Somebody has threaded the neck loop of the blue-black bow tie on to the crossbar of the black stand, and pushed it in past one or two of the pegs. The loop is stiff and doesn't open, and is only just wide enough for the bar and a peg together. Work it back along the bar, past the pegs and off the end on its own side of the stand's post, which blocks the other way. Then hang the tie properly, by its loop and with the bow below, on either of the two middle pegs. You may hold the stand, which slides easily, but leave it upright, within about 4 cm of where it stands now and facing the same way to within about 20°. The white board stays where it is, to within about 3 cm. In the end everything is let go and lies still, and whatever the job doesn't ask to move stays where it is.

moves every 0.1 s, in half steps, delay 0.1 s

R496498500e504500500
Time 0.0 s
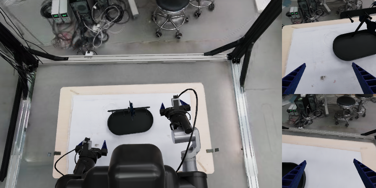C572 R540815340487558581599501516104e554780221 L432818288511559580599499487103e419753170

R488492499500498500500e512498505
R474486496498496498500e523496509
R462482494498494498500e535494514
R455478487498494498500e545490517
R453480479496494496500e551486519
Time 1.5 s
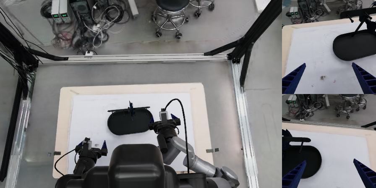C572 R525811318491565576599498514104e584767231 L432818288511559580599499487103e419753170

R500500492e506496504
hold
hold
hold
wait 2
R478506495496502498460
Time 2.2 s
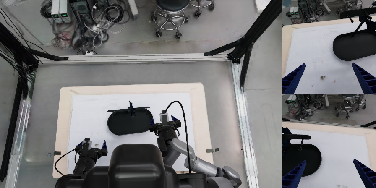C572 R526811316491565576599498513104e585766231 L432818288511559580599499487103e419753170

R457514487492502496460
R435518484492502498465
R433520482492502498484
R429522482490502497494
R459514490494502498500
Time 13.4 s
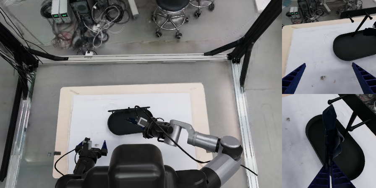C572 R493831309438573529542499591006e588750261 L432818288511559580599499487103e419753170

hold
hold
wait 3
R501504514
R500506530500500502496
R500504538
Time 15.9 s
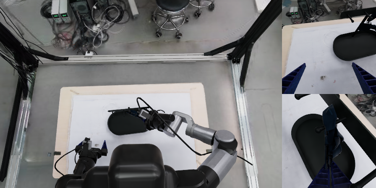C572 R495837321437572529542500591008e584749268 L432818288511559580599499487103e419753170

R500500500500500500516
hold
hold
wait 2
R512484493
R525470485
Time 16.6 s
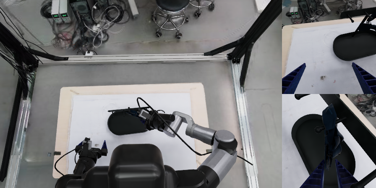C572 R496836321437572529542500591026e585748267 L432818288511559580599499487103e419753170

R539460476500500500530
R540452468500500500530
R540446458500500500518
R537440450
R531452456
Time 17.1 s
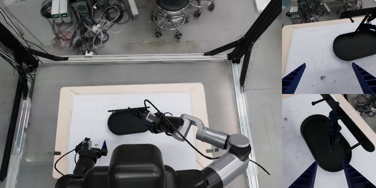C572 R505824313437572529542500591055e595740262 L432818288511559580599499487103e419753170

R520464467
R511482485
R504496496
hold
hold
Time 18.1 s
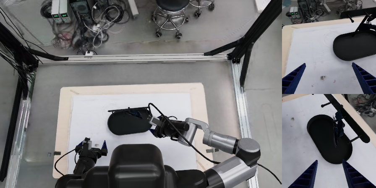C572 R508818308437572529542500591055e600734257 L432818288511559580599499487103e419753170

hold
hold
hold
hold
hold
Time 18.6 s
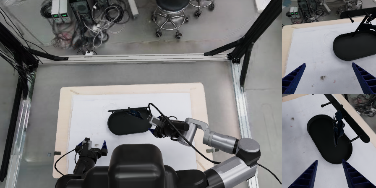C572 R508818308437572529542500591055e600734257 L432818288511559580599499487103e419753170

done
